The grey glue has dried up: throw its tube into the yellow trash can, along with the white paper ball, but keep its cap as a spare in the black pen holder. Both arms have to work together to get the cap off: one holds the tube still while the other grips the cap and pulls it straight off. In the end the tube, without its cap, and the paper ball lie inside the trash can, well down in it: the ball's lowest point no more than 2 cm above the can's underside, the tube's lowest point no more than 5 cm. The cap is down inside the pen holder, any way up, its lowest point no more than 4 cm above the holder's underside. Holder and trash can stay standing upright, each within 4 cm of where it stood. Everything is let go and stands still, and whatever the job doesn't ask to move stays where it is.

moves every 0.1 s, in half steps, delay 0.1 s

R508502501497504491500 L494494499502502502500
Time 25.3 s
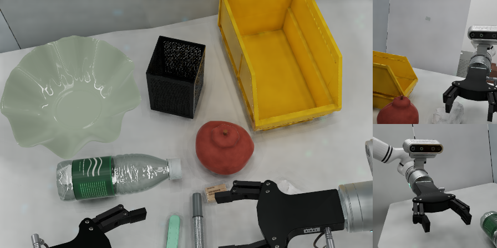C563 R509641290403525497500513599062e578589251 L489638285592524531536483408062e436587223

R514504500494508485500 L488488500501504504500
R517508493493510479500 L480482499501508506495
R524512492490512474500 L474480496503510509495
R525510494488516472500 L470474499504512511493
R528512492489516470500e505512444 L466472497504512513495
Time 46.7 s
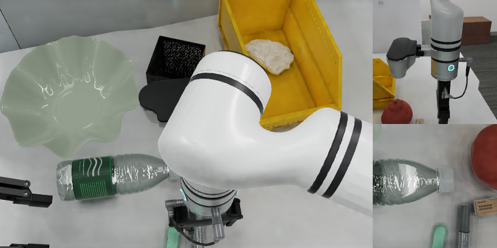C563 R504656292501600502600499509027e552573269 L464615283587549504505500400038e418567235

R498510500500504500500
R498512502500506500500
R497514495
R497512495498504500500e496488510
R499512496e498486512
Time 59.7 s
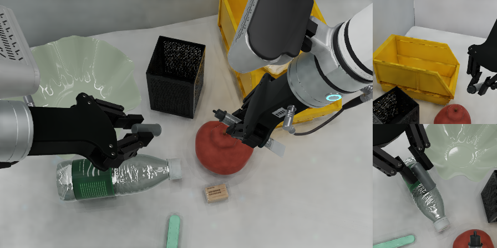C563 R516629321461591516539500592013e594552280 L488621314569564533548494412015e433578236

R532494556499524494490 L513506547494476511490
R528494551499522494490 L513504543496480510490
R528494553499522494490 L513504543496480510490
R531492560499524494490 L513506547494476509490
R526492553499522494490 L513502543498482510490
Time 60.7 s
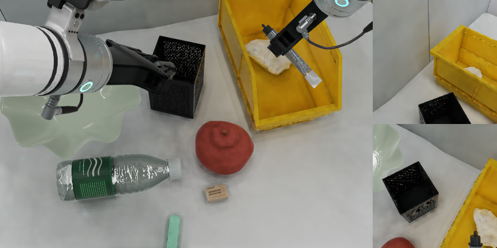C563 R532628349480594527573496568013e582548285 L492623337540577549581495441015e444572248

R518538539502516498490 L513508543496482510490
R505550521504508503490 L516520539497484508490
R496564512507504505490 L512542540494482509490e542464531
R502562502506502503490 L515536533497488508490e536466526
R504556501504502503490 L513530522
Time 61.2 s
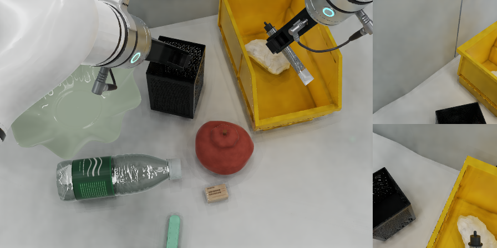C563 R534640356482593533579494562013e576553284 L495630348526582551589499455015e454565255

R500550502 L508534513
R500548498502500502490 L506538503
R494536497504500503490e494528487 L505528505
R496526497 L506520503500498500490
R503524496502500502490 L504516503
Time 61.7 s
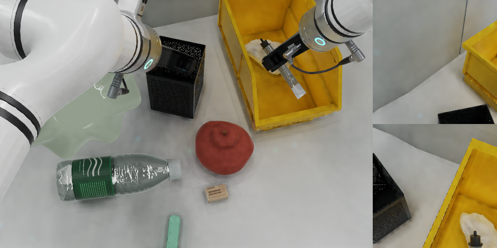C563 R534650356480591536579493561013e574559281 L496637350525582552590500456015e459563256

R500520498 L504518503
R502518498 L502518500
R498516498 L504514501
R494514499502502502490 L502514500
R494514499 L502516500
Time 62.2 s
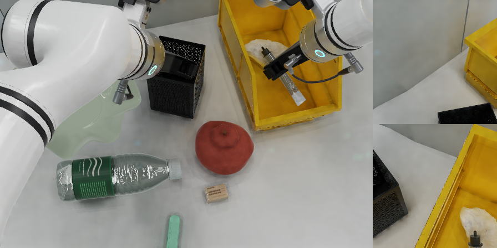C563 R534653357479590538579493561013e573561280 L496641350525582552590500457015e461562257

R502514498 L504512501
R502508498 L504506501
R496502497
R496500499
hold
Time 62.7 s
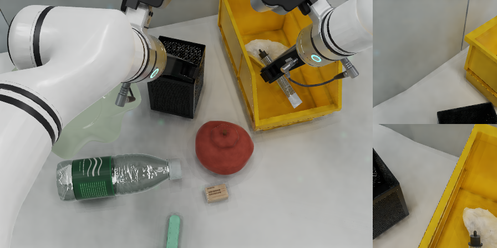C563 R534655357479590538579492561013e572562280 L497642351525582552590500457015e462561257

hold
hold
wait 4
R500500500500500500516 L500500500500500500514
R500500500500500500516 L500500500500500500511
R500500500500500500513 L500500500500500500509
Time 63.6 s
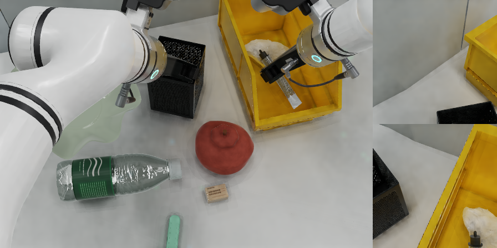C563 R534655357479590538579493561025e572562280 L497643351525582552590500456024e463561257

hold
hold
hold
hold
R502474490 L498476498
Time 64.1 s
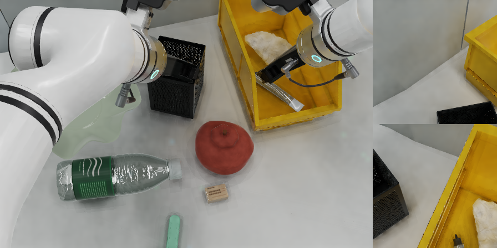C563 R534655357479590538579493561027e575561280 L497643351525582552590500456024e461562257

R503448480 L497452495
R522418475503498496508 L482426485502500502512
R533402471501500496508 L474414472500500502512
R533394471501500496521 L468416460500500502524
R531396472503502496517 L463422454500498502518
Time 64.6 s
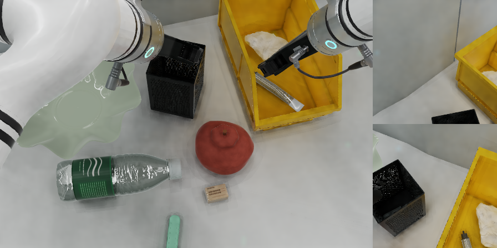C563 R534634348478590537579494562040e588556280 L496623345526581552590499456041e452565255

R522418477502502498521e537472496 L470444461500498502520e452496494
R521442485500502498513e523484498 L474462474500498502511e462490498
R516476490499502496507 L484480487500500502507
R508494499 L490494496
R504500501
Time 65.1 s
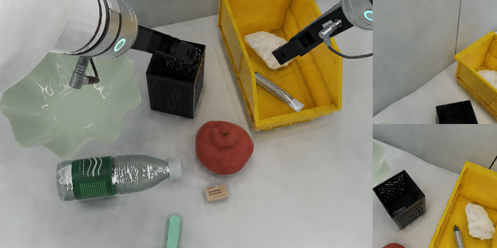C563 R536622344479590538579493561061e595551280 L491614339525582552590500456061e445565254

R504500501
R504500501
R504500501
hold
hold
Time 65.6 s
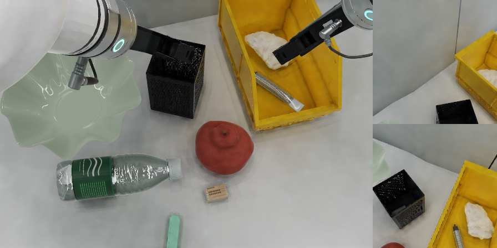C563 R536622344479590538579493561061e595551280 L491614339525582552590500456061e444565254

hold
hold
hold
hold
hold
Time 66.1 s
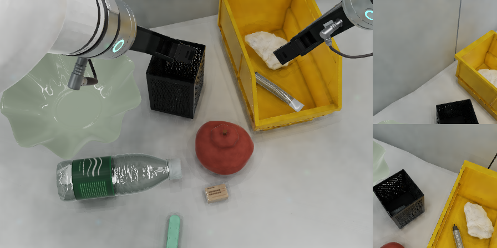C563 R537622344479590538579493561061e595551280 L491614339525582552590500456061e444565254

hold
hold
hold
hold
hold
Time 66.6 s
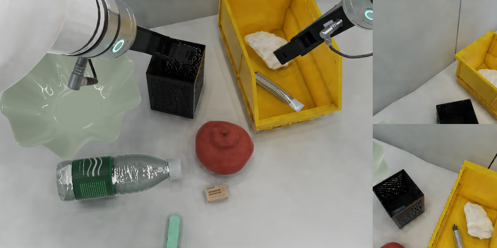C563 R537622344479590538579493561061e595551280 L491614339525582552590500456061e444565254

done
